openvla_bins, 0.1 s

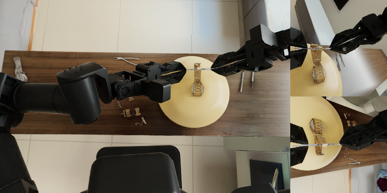R 224 -90 746, -66 19 73, -2 -97 24, 4. L 118 -82 734, 79 -22 58, 0 94 35, 3. Camera 840, 2 -20 -98

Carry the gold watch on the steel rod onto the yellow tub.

128 127 132 128 128 128 0 128 127 132 128 128 128 0
